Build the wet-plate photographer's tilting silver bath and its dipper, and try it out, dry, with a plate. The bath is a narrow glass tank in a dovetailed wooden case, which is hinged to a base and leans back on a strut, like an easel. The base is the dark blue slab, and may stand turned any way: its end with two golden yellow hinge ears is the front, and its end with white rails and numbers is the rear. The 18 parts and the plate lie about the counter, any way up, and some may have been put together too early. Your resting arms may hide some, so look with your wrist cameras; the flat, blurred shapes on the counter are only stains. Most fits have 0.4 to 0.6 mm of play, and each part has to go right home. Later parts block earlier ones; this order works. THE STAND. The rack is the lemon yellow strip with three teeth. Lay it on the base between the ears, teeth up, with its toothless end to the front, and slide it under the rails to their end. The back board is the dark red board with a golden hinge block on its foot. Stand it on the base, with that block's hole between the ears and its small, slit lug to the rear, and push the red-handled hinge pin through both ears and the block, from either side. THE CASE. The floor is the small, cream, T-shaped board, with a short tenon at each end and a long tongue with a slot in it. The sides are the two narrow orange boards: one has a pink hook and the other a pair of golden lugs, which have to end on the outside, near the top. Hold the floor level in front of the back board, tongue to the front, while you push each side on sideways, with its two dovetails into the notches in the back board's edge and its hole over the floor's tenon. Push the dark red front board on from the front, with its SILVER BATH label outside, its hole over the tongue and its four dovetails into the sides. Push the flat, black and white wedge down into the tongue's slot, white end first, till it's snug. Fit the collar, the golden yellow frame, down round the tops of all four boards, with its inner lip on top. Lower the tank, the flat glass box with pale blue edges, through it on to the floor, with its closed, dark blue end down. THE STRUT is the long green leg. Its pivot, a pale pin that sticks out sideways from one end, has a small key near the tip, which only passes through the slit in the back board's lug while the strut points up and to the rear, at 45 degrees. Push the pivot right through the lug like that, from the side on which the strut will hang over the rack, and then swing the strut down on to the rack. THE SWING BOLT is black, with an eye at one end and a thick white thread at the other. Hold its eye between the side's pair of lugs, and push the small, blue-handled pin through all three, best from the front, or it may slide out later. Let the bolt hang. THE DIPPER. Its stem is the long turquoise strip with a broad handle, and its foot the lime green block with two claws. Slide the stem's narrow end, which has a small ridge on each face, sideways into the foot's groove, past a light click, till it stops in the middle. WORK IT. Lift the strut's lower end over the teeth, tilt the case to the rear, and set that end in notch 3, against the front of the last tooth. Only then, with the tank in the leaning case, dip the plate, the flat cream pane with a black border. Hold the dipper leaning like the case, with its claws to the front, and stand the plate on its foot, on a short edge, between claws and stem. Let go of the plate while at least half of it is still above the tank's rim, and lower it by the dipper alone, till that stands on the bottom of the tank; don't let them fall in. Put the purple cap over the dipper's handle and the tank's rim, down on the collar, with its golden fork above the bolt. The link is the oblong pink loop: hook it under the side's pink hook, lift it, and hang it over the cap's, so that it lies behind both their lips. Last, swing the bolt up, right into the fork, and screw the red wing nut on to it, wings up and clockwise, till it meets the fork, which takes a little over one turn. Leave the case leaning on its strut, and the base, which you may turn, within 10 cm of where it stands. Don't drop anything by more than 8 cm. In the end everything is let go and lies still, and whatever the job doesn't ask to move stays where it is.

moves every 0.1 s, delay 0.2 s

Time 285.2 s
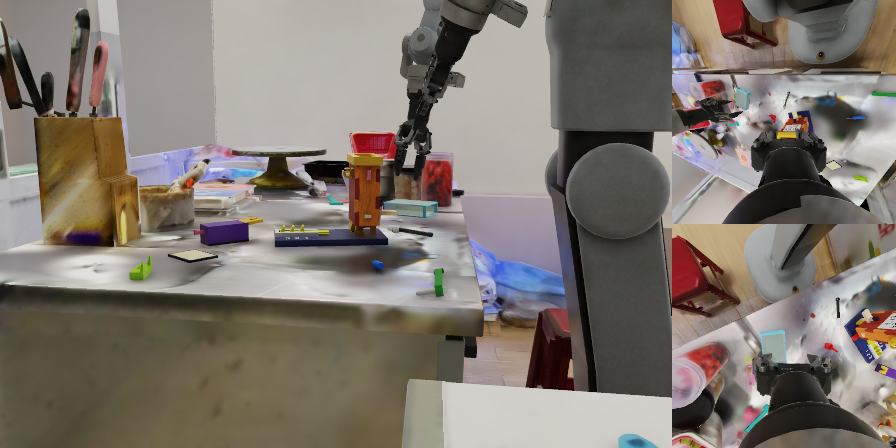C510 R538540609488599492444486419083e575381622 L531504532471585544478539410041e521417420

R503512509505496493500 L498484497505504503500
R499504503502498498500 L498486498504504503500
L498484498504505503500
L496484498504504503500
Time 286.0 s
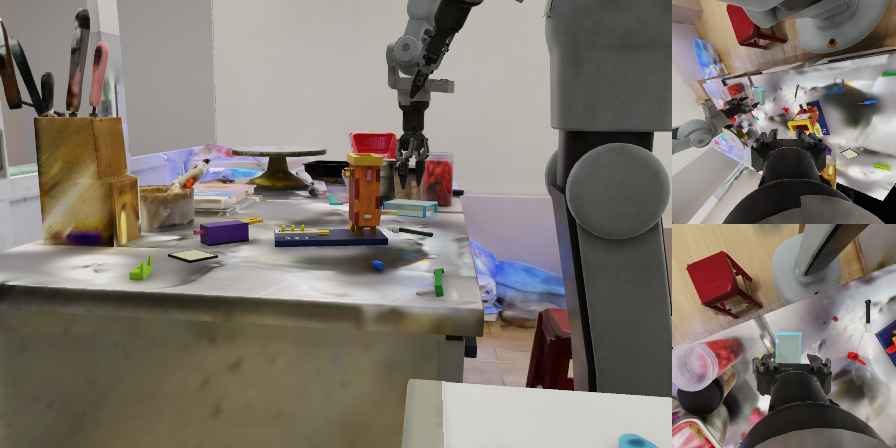C510 R540545614500600500448500415083e567384617 L529492531473576558464548420041e535419400

L497494500503502502500
L497495499502501502500
L497496499501501502500
L497496499502501502500
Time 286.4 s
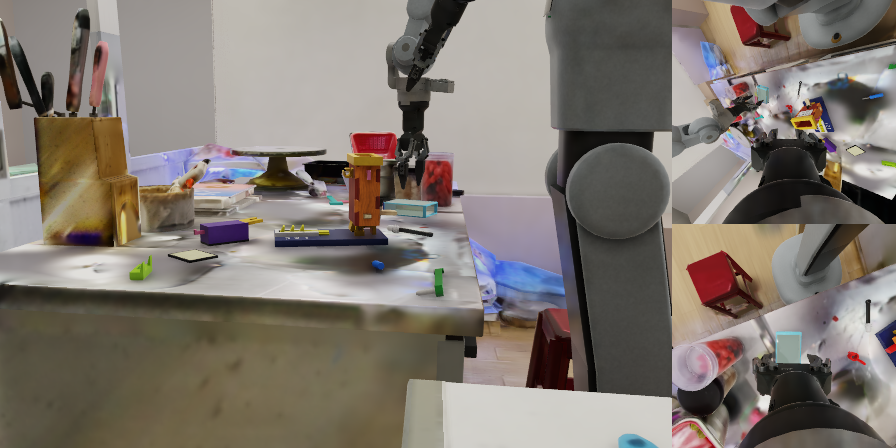C510 R540545614500600500448500415083e567384617 L528489531473574562461551423041e539421395

L498496499
L499498499
hold
hold
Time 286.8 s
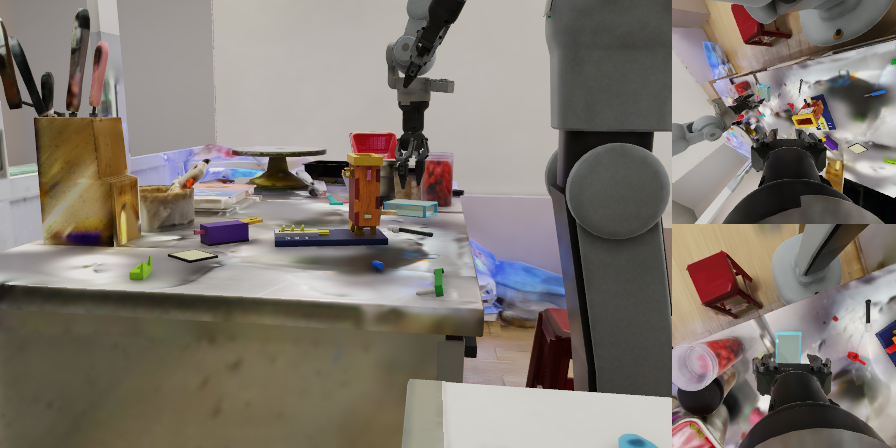C510 R540545614500600500448500415083e566384617 L527488531472572563461552424041e540422394

hold
R501510500
R501519500
R502515499
R501513500
R499513500
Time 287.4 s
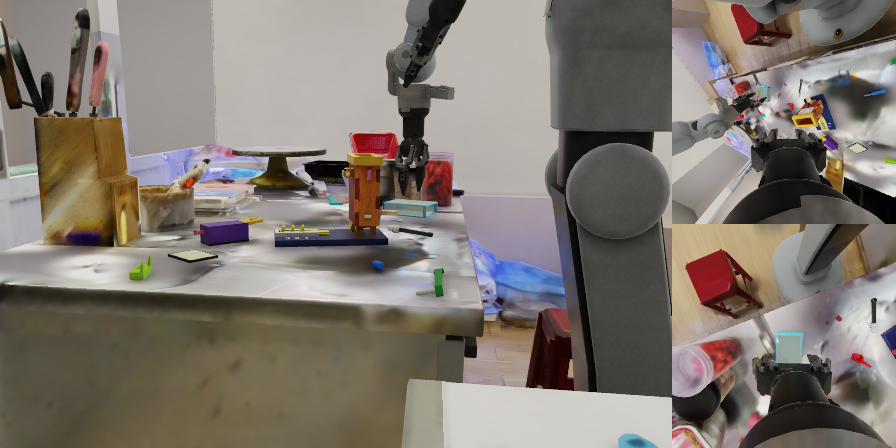C510 R540550614500600501448501415083e563388618 L527488531472572563460551424041e540422394

R500513499
R499507499
R499506500
R499507500
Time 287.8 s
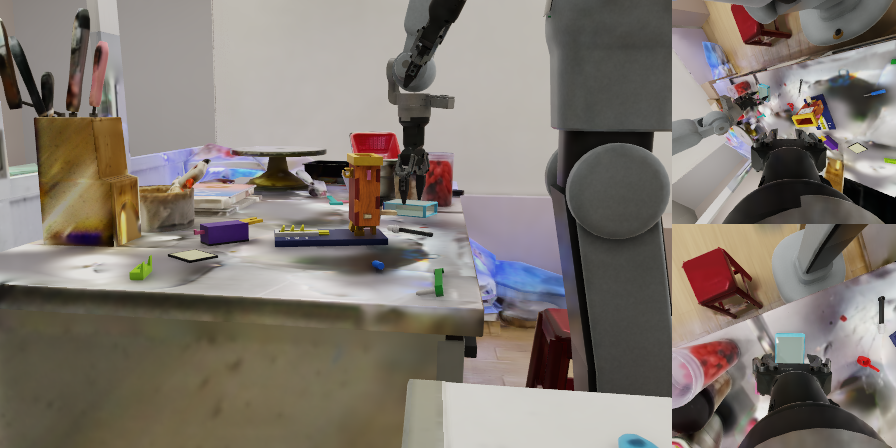C510 R540554614501600501448501415083e561391619 L527488531472572563460551424041e540422394

R500507499
R500506499e501506506
R499504500e502505506
R499504500
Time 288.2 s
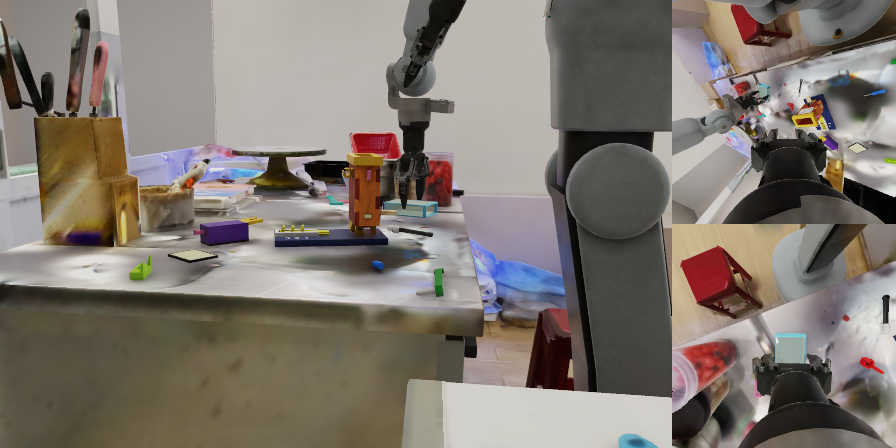C510 R540556614500600501448501415083e560393620 L527488531472572563460551424041e540422394

R499504500
R500505500
R500503500500500500460
R500501500500500500460
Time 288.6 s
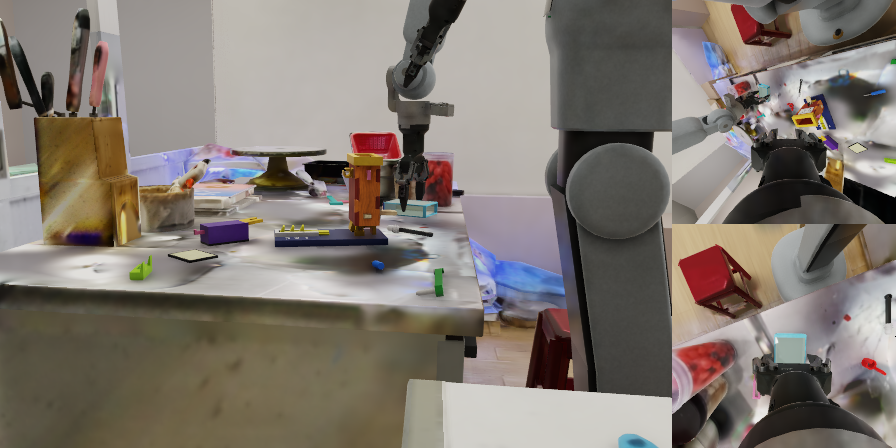C510 R540558614500600500448501415083e560395621 L527488531472572563460551424041e540422394

R499500500500500500460
R499500500500500500460
R499500500500500500460
R500500500500500500460
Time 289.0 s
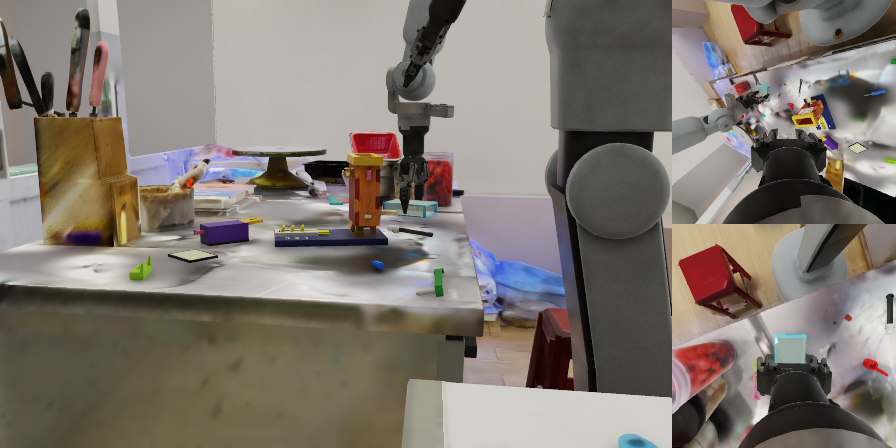C510 R540558614501600500448501415070e560395621 L527488531472572563460551424041e541422393

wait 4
R500493500 L487496503503503506500
R500485500 L474492507507505512500
R499476500 L468494506506503510500
R500472500 L468494505504502508500
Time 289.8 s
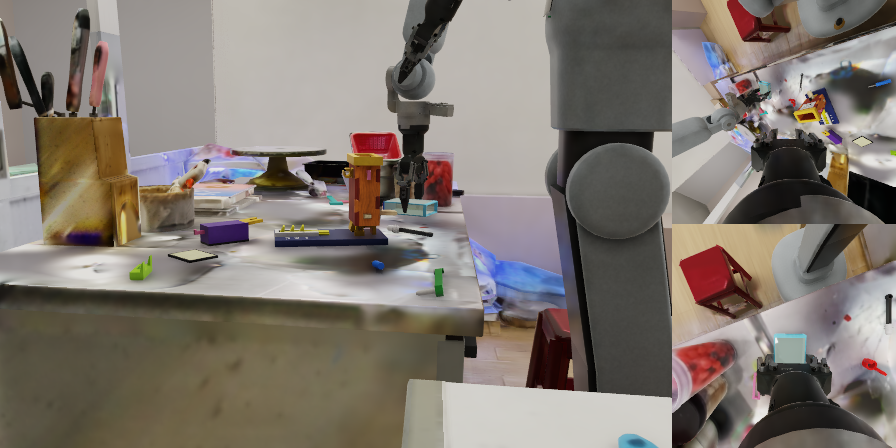C510 R540556614501600500448501415070e561393620 L522485533468565569451551429041e542423392

R500475500 L471493504504502507500
R496480497497504503490e522485507 L470495505503501506500
R493482493495509506490e527489514 L467495508503501507500
R494485494495510506490 L471495508503501506500
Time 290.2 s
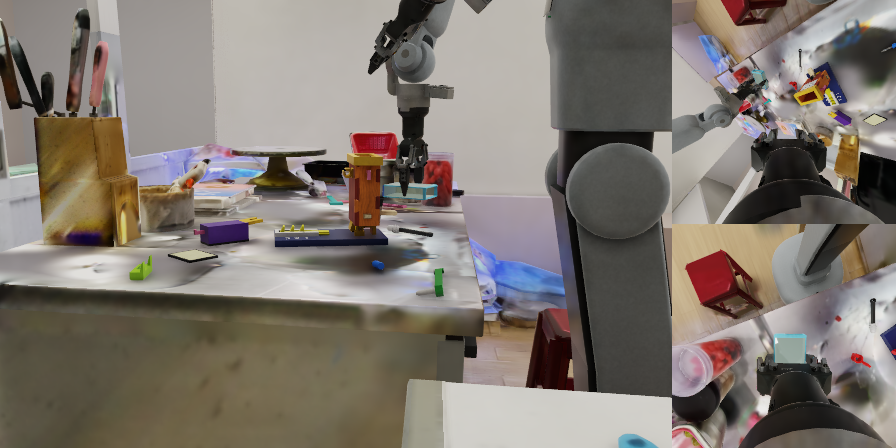C510 R539547613499600499446499416070e568386620 L510482536464557573443549434041e544426390

R492485491494509505490 L471498509503501506500
R488483488493510505490 L468499513503502508500
R488485490494509505490 L471501511503501506500
R488485488494509505490 L472503514503500506500
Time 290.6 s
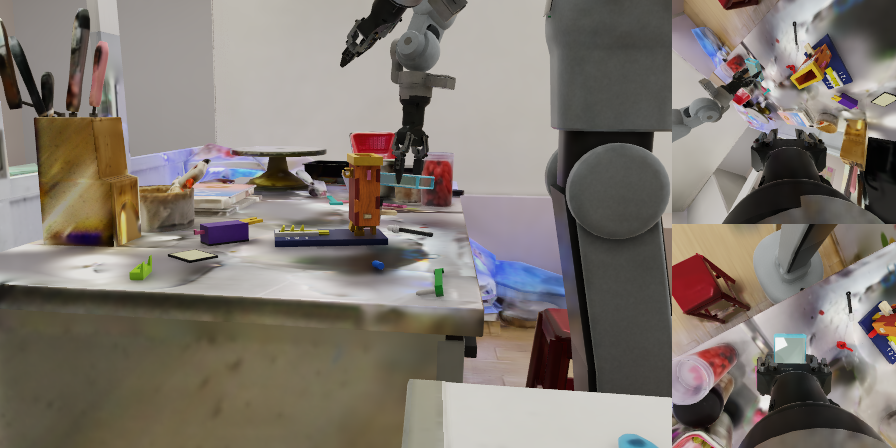C510 R535540610490599491434486426070e577383625 L497479541460548578435544439041e539426394

R486484485493510505490 L471505519504501508500
R485485486494509505490 L475506517503501507500
R481484484493510505490 L485506506
R478482479491511506490e518503512 L495502502
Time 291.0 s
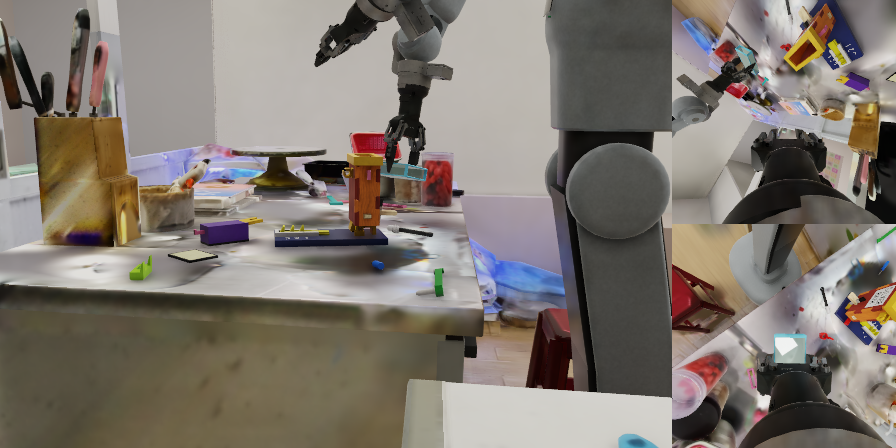C510 R529534605482597484425476438070e584382628 L487480548456540580430540442041e534427398

R483486485493507505490e515503510 L499502500
R484487484493507504490
R478484480491510504490
R480485483493508504490
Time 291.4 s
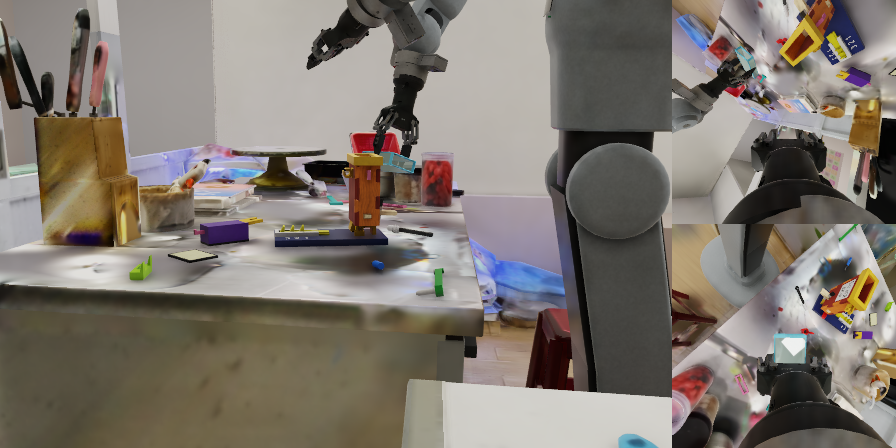C510 R523530599475594478420467450070e588382630 L486480548456540580429540442041e533428399

R479485484493508504490
R476483480491510504490
R479486483493507504490e507509510
R479487484492507504490e506511511
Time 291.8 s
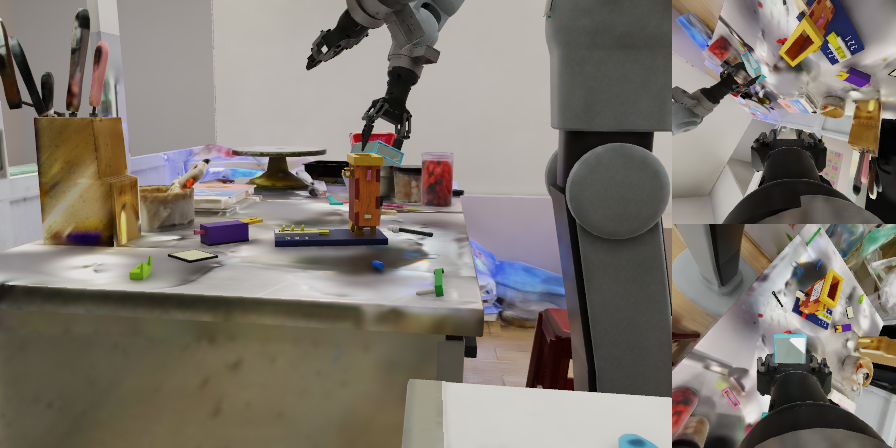C510 R514523591466589470416457467070e590384633 L486480548456540580430540441041e533428399

R476485480490510503490
R479487483492507503490
R479487482491507503490
R476486480489509503490
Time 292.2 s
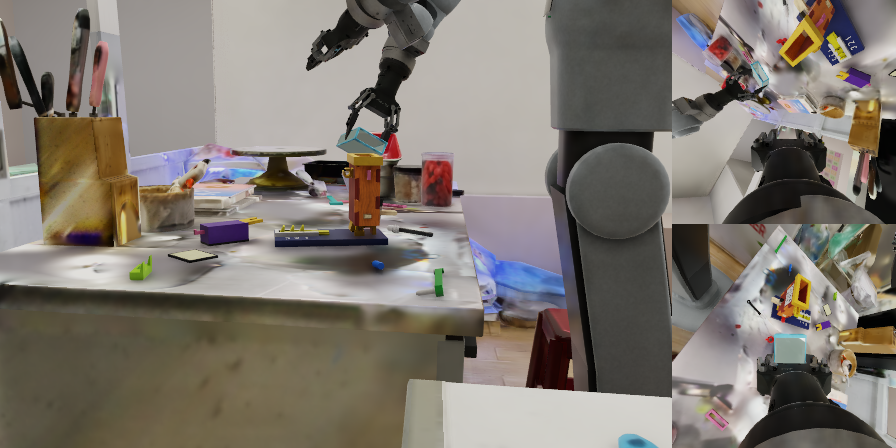C510 R507519585460584465415451480070e591387635 L486480548456540580430540441041e533428399

R480487484492507503490
R481487484491507502490e501513509
R477485480488509503490e500517510
R482488486491506502490
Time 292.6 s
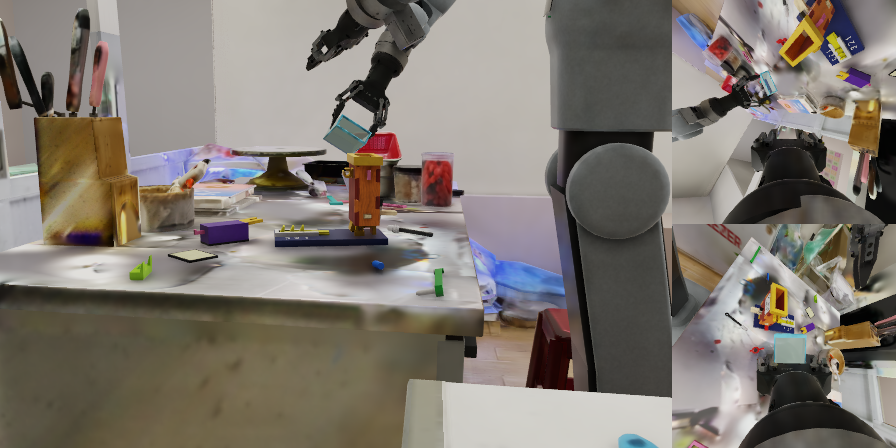C510 R499514577453578459415447498070e590390637 L486480548456540580430540441041e533428399

R483488486491506502490
R477484482487509502490
R476483480485510502490
R478484482485509502490
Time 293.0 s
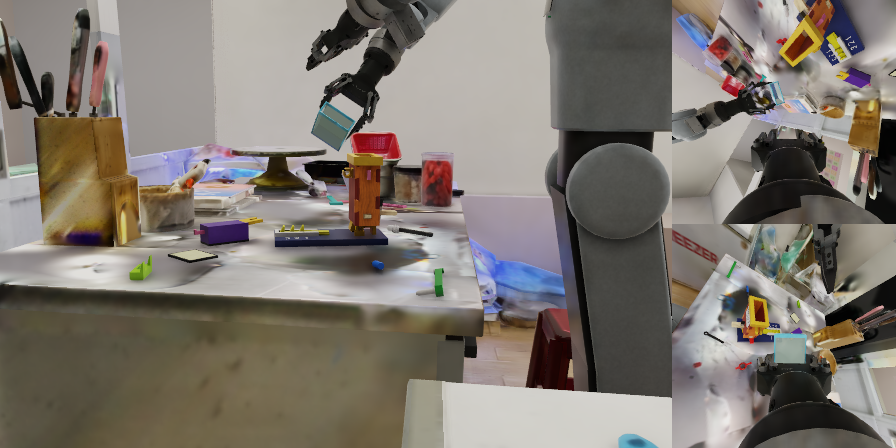C510 R491508570446569453417446516070e589395640 L486480548456540580430540441041e533428399

R488490489491505502490
R490490492491505501490e502513507
R489487491488506501490
R490489492490505501490
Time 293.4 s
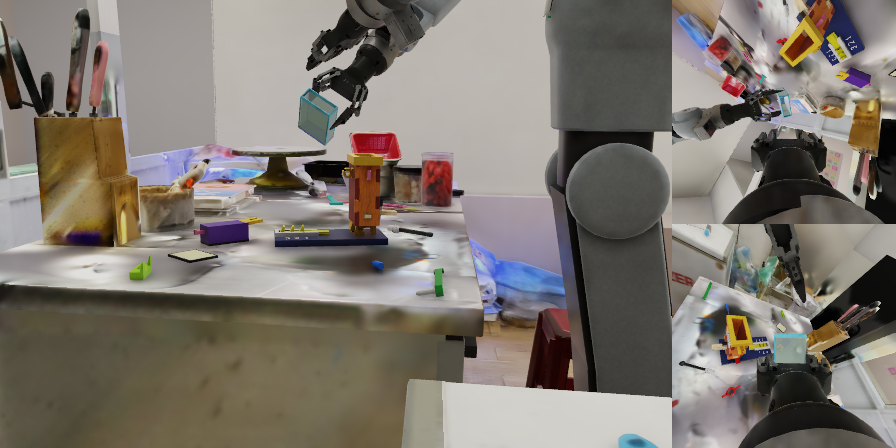C510 R484503564439559447421450535070e588401642 L486480548456540580430540441041e533428399

R492490495491505501490
R493489495490505501490
R494491496491504501490
R495493497493503501490
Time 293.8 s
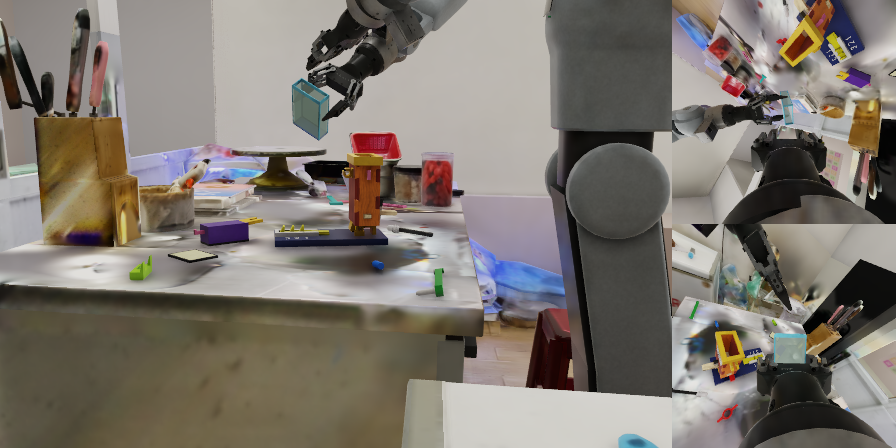C510 R481500562435552444424454546070e588405644 L486480548456540580430540441042e533428399

R497493499493503501490
R498493500493503500490
R499493500493503500490
R499492499494502501490
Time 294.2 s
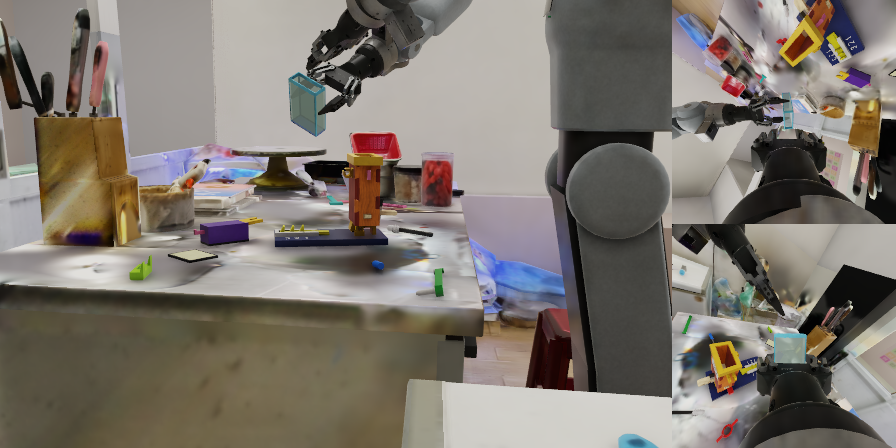C510 R480498562433546442426459554070e590408646 L486480548456540580430540441042e533428399

R499493499494502501490
R499494499495502500490
R500497499
R500498499
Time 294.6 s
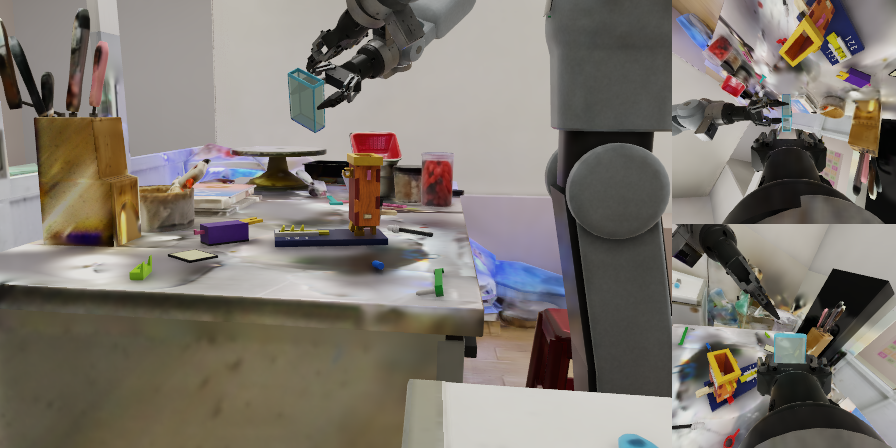C510 R480496562431541441428464559070e591410647 L486480548456540580430540441042e533428399

R500498498
R500498499
R500498499e502504502
R500498499
hold
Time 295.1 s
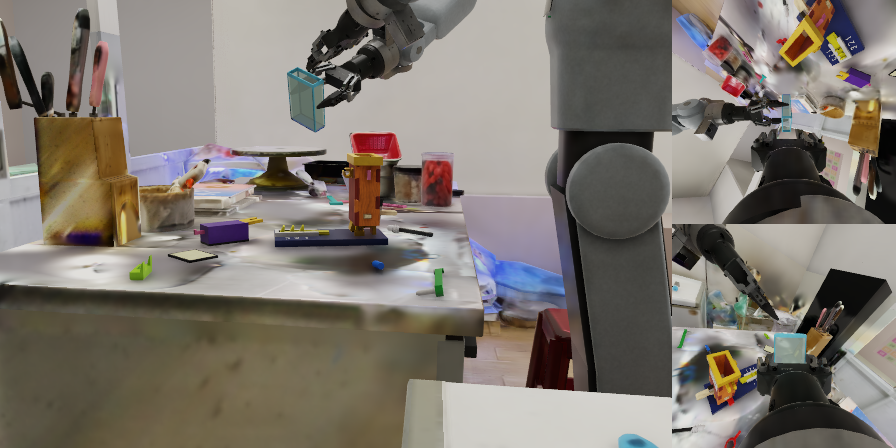C510 R480495562430541441428464560070e591410647 L486480548456540580430540441042e533428399

hold
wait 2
L497501504
L494502508
L492504511
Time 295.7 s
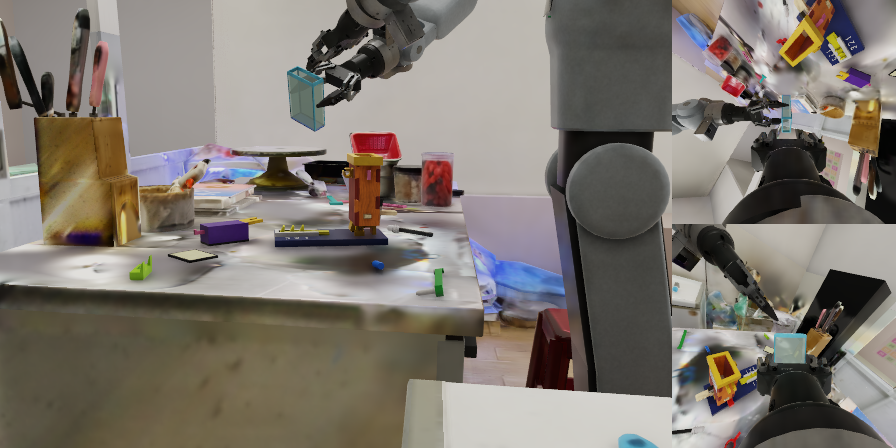C510 R480495561431541441428464559070e592411648 L486481549456540580430540441042e532428401

L491505512
L492504510
L495502506
L496502505
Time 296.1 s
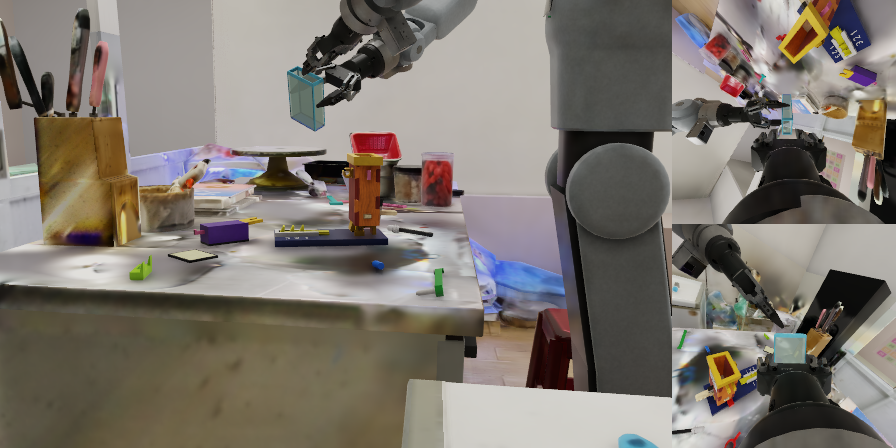C510 R480495561431541441428464559070e592411648 L483483553456540580429540442042e528428405

L496502505
L496502505
L496501505
L498500503
